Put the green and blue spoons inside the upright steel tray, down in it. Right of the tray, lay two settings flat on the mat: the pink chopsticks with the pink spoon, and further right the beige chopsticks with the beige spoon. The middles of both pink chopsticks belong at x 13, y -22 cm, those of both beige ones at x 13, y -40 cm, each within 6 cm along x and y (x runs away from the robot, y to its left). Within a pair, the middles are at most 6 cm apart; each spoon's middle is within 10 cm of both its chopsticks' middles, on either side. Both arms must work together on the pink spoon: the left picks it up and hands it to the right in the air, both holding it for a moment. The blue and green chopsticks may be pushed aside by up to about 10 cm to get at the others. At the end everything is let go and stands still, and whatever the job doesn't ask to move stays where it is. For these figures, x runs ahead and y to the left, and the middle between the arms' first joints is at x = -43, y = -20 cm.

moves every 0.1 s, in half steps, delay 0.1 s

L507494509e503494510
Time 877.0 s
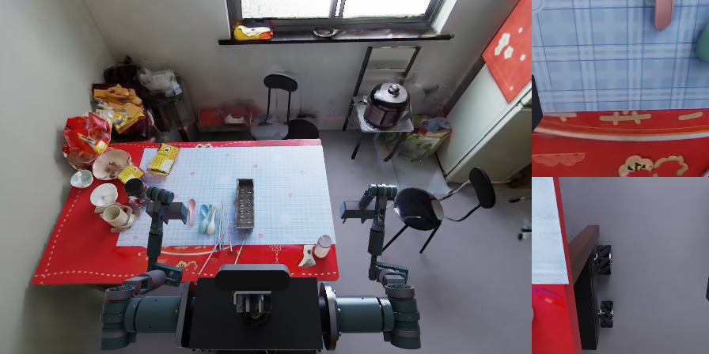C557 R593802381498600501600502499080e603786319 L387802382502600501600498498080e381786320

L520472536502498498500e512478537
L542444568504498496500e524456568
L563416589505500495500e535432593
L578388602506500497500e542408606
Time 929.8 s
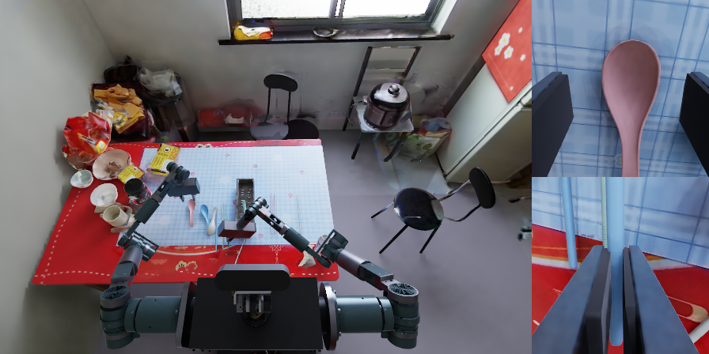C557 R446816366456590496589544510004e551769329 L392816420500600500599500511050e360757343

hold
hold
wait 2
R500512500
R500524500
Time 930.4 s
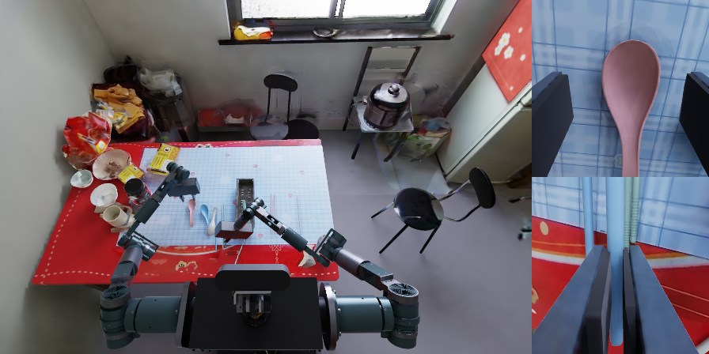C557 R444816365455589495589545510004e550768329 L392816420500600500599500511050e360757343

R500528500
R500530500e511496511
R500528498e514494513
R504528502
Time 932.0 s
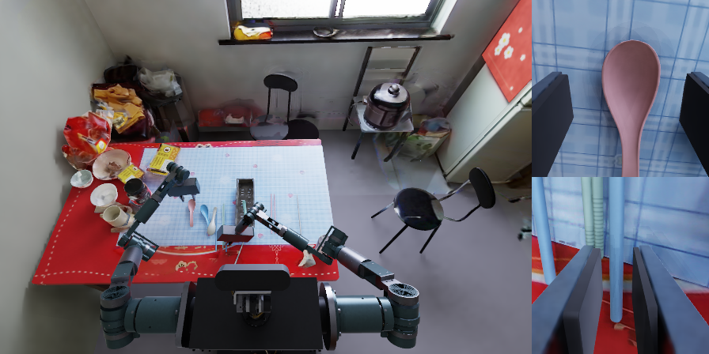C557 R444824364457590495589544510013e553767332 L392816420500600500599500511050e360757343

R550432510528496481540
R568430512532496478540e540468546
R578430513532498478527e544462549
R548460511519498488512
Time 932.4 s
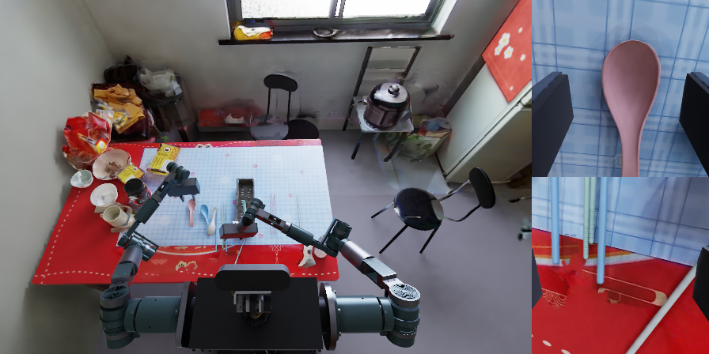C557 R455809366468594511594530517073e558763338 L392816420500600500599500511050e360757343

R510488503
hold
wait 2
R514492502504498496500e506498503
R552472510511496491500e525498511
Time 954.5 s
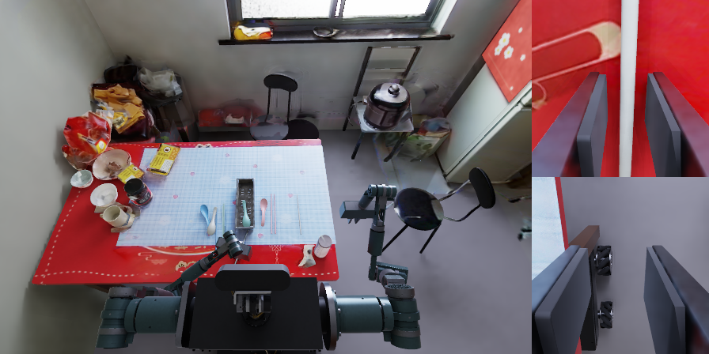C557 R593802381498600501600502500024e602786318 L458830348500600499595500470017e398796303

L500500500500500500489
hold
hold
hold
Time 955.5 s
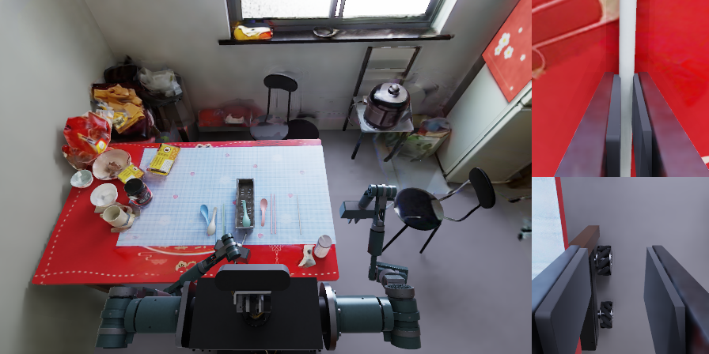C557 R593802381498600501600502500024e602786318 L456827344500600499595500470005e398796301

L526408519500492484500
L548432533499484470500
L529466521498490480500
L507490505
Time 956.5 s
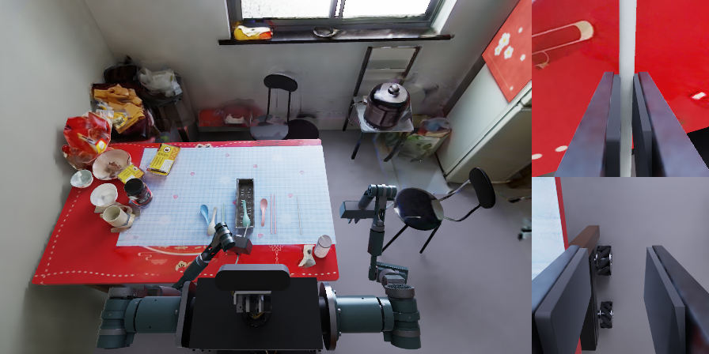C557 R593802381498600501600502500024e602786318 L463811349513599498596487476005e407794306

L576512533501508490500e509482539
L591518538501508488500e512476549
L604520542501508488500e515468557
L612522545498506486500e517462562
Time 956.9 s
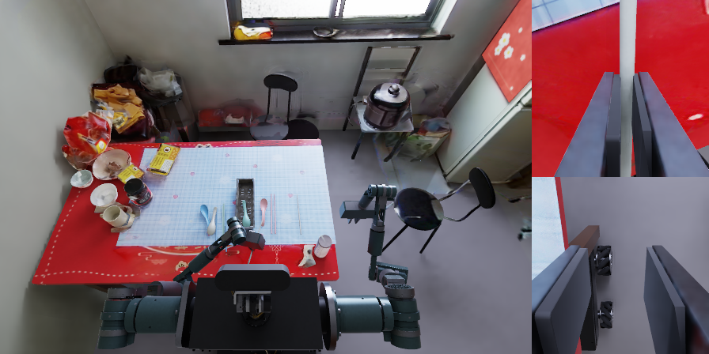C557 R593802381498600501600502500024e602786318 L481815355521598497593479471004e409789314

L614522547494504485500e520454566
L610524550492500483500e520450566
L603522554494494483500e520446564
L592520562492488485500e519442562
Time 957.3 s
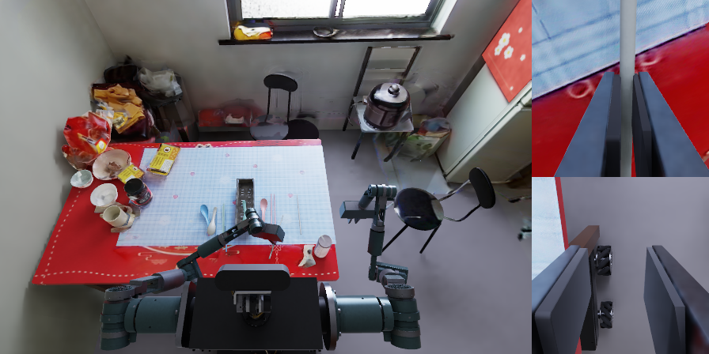C557 R593802381498600501600502500024e602786318 L506820365534594492589465471004e413780327

L580516567492484485500e519438560
L569510575494482485500e518438554
L554506580494480485500e517440546
L542500582496478486500e517444540
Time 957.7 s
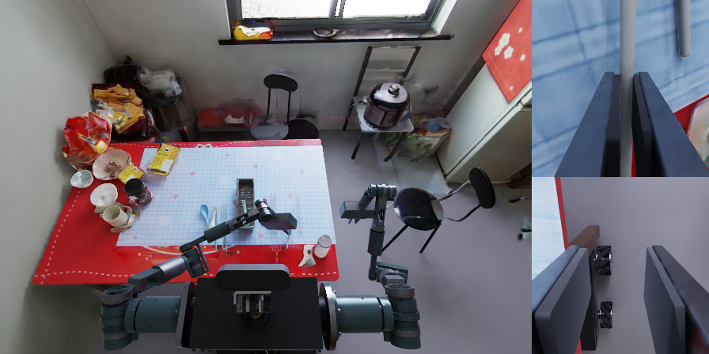C557 R593802381498600501600502500024e602786318 L523823379547588492587453484004e417768339

L529496577497478488500e514450533
L520494568499480490500e511458525
L512494553499484494500e508468517
L506496532500492498500e507480509
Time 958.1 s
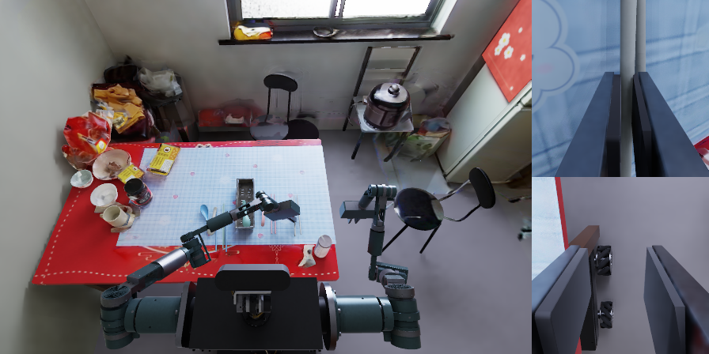C557 R593802381498600501600502500024e602786318 L529823394555584498584445499004e419759345

L501496512e502492504
hold
hold
hold
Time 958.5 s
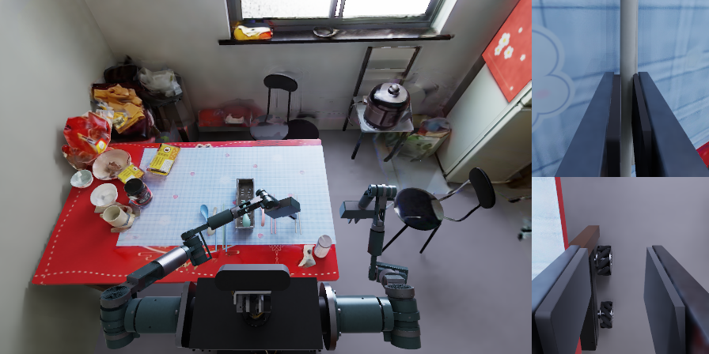C557 R593802381498600501600502500024e602786318 L529822397555583499583445500004e420756346

hold
L500512500
L500526500
L500530500
L502516498e509516487
L500508498e509514487
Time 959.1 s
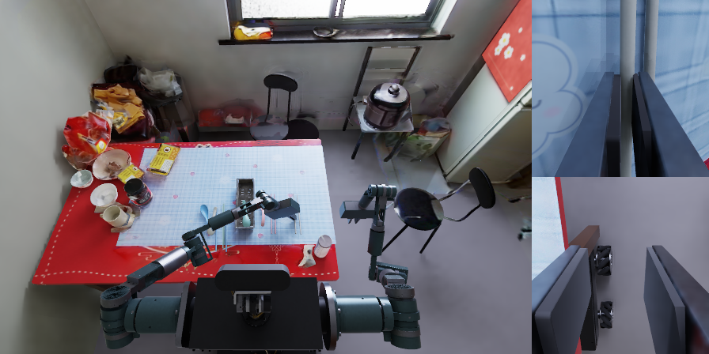C557 R593802381498600501600502500024e602786318 L529826398555583500583445500004e421757346

L504508498
L502506500500500500509
L500500500500500500509
hold
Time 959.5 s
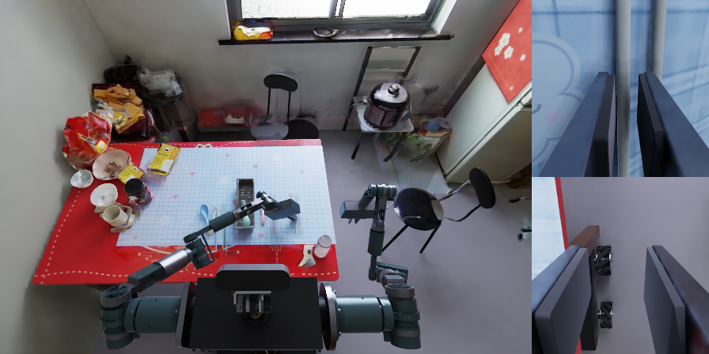C557 R593802381498600501600502500024e602786318 L529828397555583500583445500011e422758344

hold
hold
hold
L500476500
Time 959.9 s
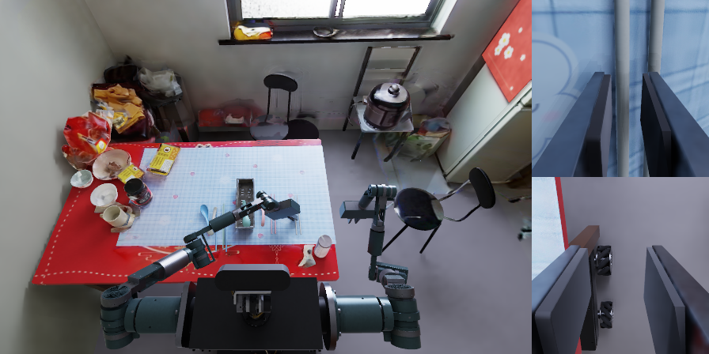C557 R593802381498600501600502500024e602786318 L529827397555583500583445500013e422758344

L500450500
L482440498501502508537
L461440496502502518537
L447440496503504522516
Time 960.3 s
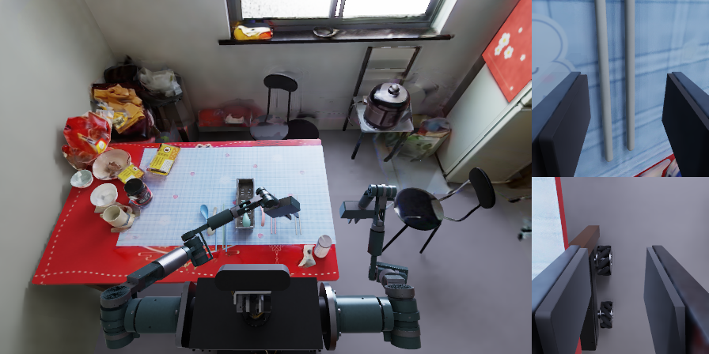C557 R593802381498600501600502500024e602786318 L527818396552586499586448500042e420756346

L439438495503504522500
L433438496503504522500e480484516
L427440494503504522500e482484514
L459464497501502512500
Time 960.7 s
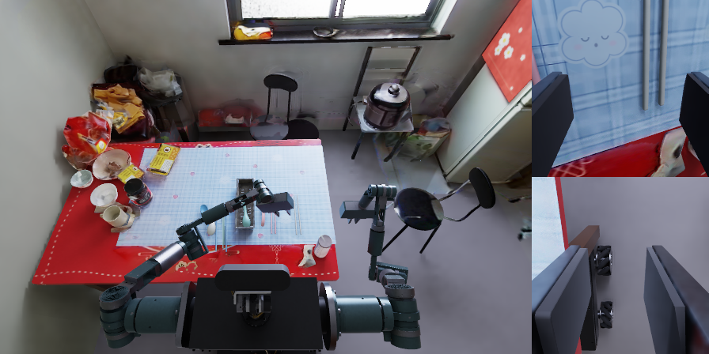C557 R593802381498600501600502500024e602786318 L513806394536593498593464496050e416752350

L492488503
L500498500
hold
hold
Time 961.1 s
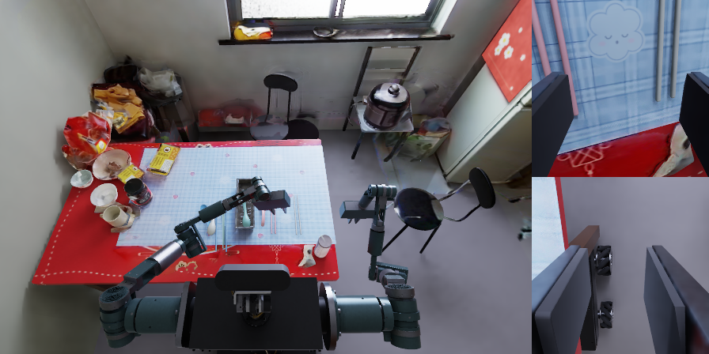C557 R593802381498600501600502500024e602786318 L510802395533594499594467496050e414751352

hold
L488506501e492506499
L452516504498500504500e469522496
L404530503499502508500e441540491
L363542500499502512500e412554484
L328548494500502516500e392562472
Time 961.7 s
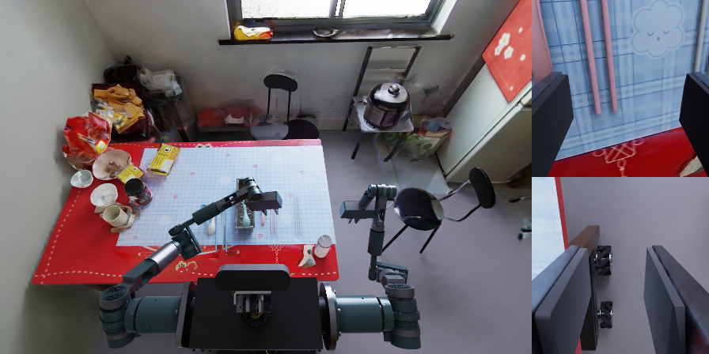C557 R593802381498600501600502500024e602786318 L496806395529596498596471494050e405756350

L305546486500502518500e379562462
L294542476500502520500e374556452
L295532465501502522500e377544446
L308520460503502524500e387532445
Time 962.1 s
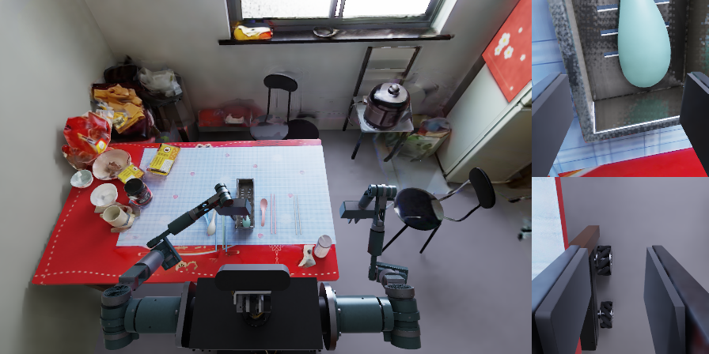C557 R593802381498600501600502500024e602786318 L455815391515599498599485492050e381768342

L336510461503502522500e403520449
L377502464500502516500e429512458
L427498476501502510500e457506473
L473500491e483502490
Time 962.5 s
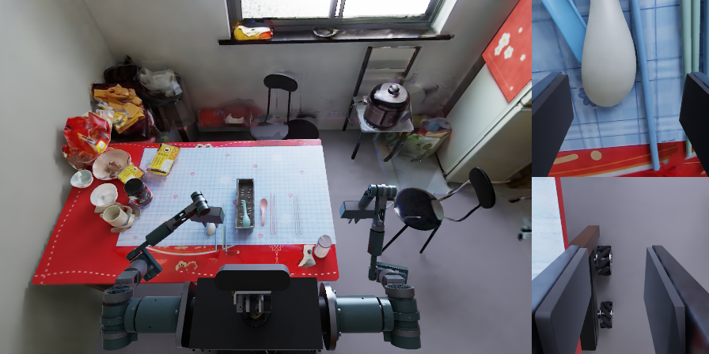C557 R593802381498600501600502500024e602786318 L424816384501600499600499490050e363772333

L494502499
hold
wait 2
L492526479e484510480
L476572436e453524441
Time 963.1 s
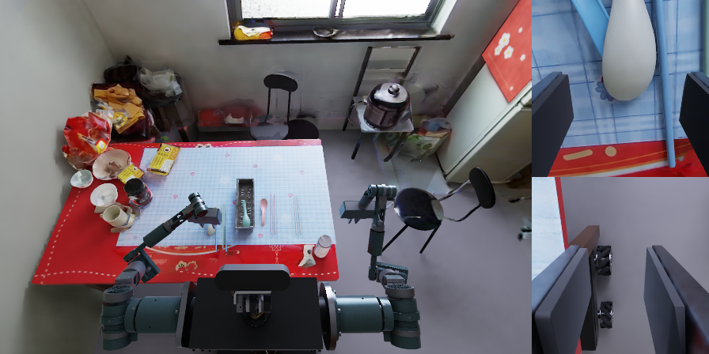C557 R593802381498600501600502500024e602786318 L422817383500600500599500490050e360773330

L471582423e446524432
L483544454e472512463
L495510489
hold
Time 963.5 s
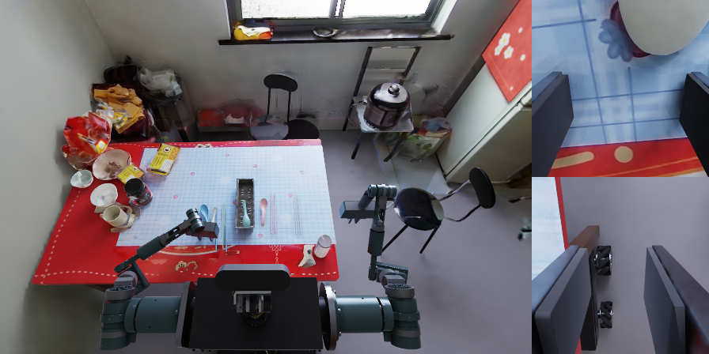C557 R593802381498600501600502500024e602786318 L418829371500600499599500489050e353776321

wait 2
L500502500
L500504500
L500504500
L500506500
L500506498
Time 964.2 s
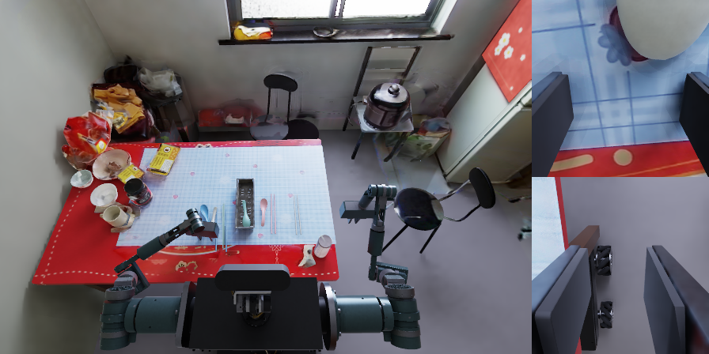C557 R593802381498600501600502500024e602786318 L418829372500600500599500490050e353776321

L500506498
L500504500e509510493
L500504500e509512493
L502506500
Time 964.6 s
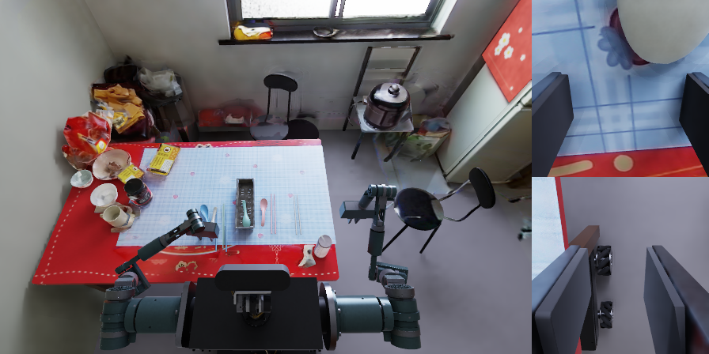C557 R593802381498600501600502500024e602786318 L418830372500600500599500489050e354777321

L500500500
L500500500
L500500500
L500498498
L500498498
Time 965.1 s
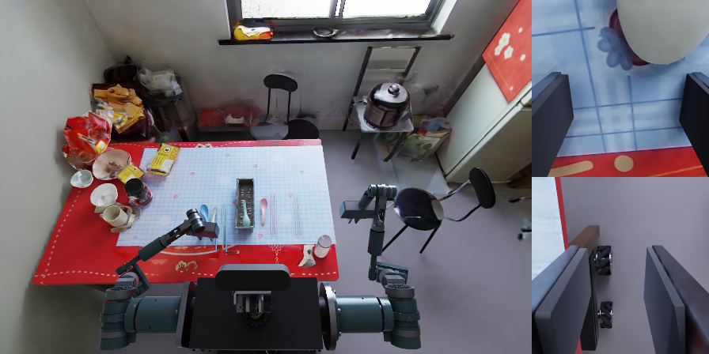C557 R593802381498600501600502500024e602786318 L418830372500600500599500489050e355778320

hold
L510498501
L523496503
L520496502
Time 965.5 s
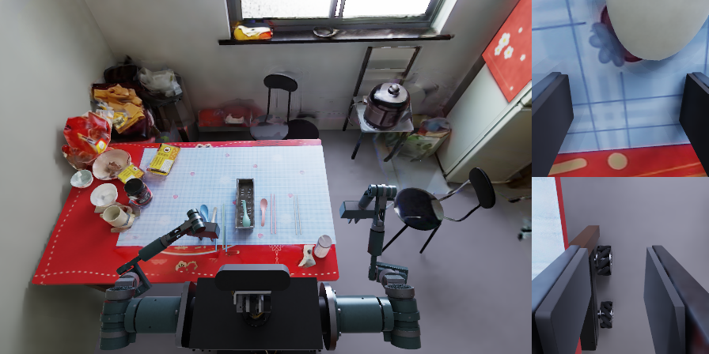C557 R593802381498600501600502500024e602786318 L420830372500600499599500490050e355778321

L510498513
L503500524
L503500530
L503500530e518500512
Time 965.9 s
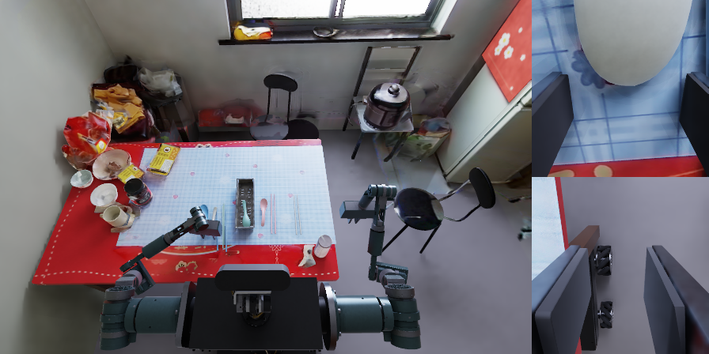C557 R593802381498600501600502500024e602786318 L422829375499600499599500490050e358778323

L503500530e517500510
L504500520
L502498516
L502500518
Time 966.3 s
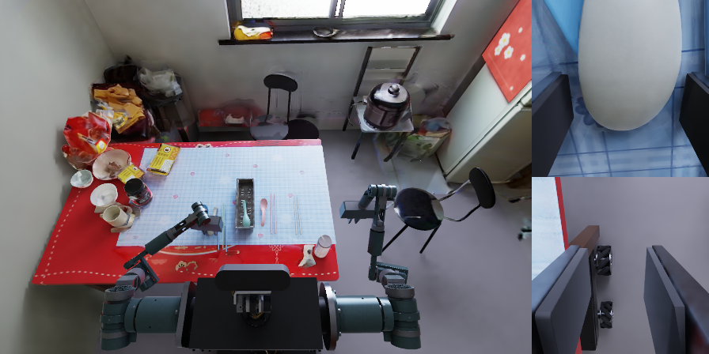C557 R593802381498600501600502500024e602786318 L422829380499600499599500490050e361777325

L501500512500500500495
L500500504500500500495
L500500500500500500492
L500500500500500500492
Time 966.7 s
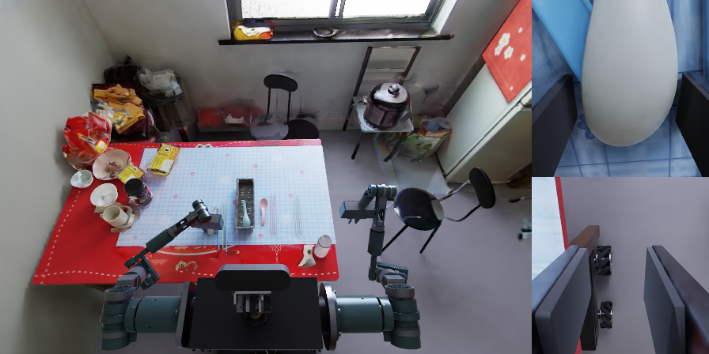C557 R593802381498600501600502500024e602786318 L423829382499600499599500490045e362777327

L500500500500500500492
L500500500500500500492
L498500500500500500492
L500500500500500500492
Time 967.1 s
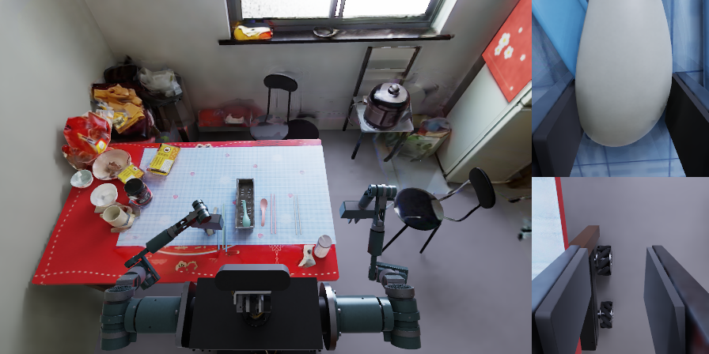C557 R593802381498600501600502500024e602786318 L423829382500600499599500490036e362777327

L500500500500500500495
L500500500500500500495
L500476500500500500506
L500450500
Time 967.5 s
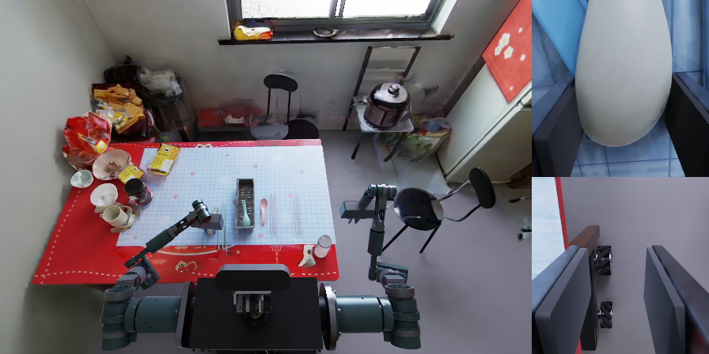C557 R593802381498600501600502500024e602786318 L423829382499600499599500490036e362777327

L523436503500496486500
L543434505501492474500
L557434507501490470500
L567434508498492468500
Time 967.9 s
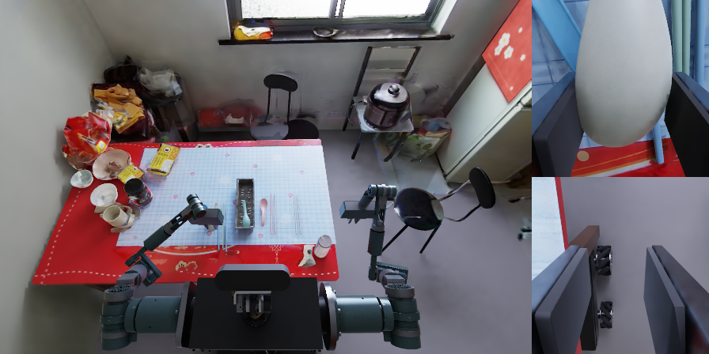C557 R593802381498600501600502500024e602786318 L429816382512599499599488493036e363776329

L578432509498492468500
L582432509499490470500
L547460505500494482500
L512488503
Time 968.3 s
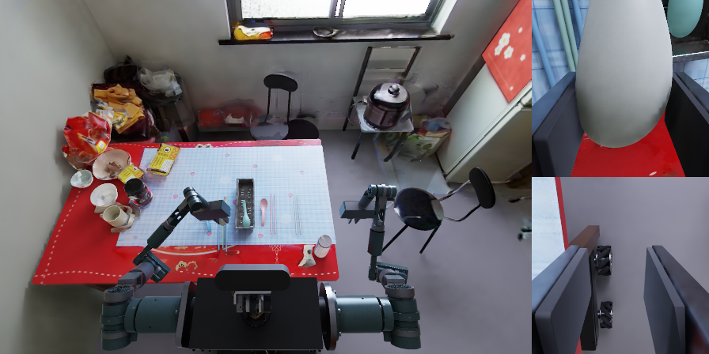C557 R593802381498600501600502500024e602786318 L444803384533594499594467500036e370777330

hold
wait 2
L508502501e504498504
L533510506498500498500e519498510
L566520512494500497500e539494520
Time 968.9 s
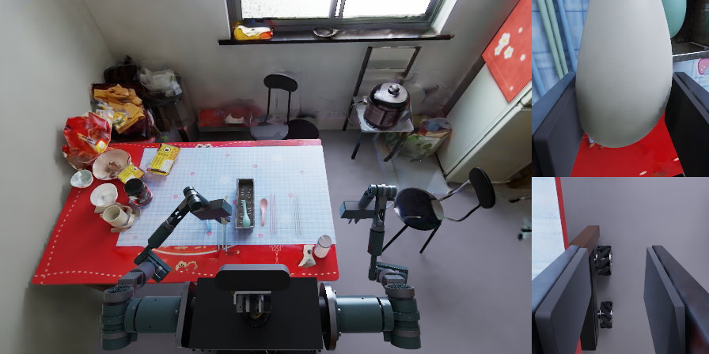C557 R593802381498600501600502500024e602786318 L446802384534594499594466500036e372777331

L597528517493500495500e556490528
L621532516493500495500e570486532
L634536513494502497500e583478535
L644538509494502499500e591472536
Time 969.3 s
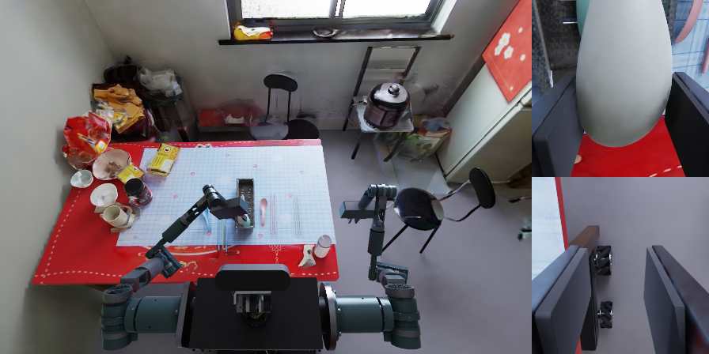C557 R593802381498600501600502500024e602786318 L468809388538593495593462502036e384774337

L646538505e594464533
L639534504e594460529
L627530501504502504500e591456524
L613526501507502505500e587454518
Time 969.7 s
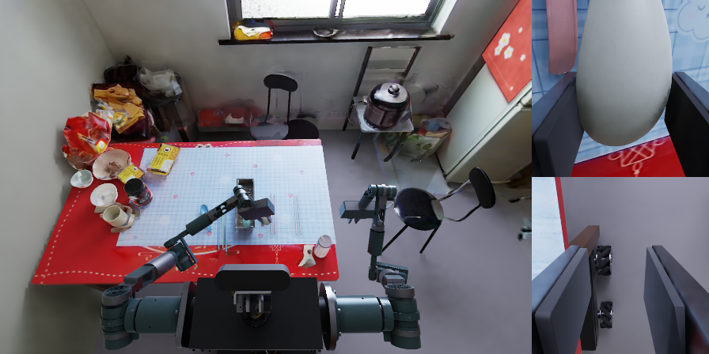C557 R593802381498600501600502500024e602786318 L497817389538592493593463503036e403767343

L595520503507500505500e576456513
L573514506507500505500e563462509
L553510504506500503500e547470505
L530504502e524484501
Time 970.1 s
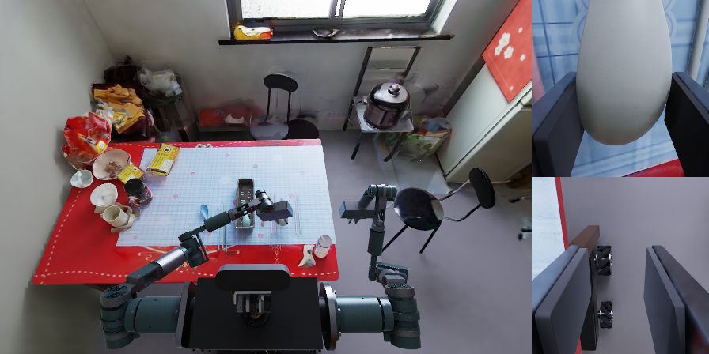C557 R593802381498600501600502500024e602786318 L515822390534594498594466501036e417759346

L510502501e508494501
hold
hold
hold
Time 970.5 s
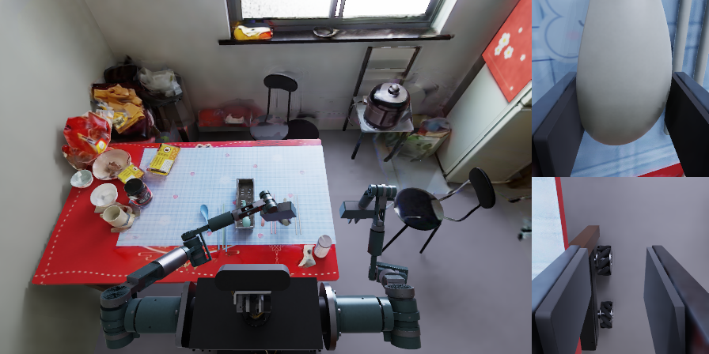C557 R593802381498600501600502500024e602786318 L518822390534594499594466501036e420757346

hold
L500512500
L500524500
L500528498
L500516498e510520483
L500508500e512518482
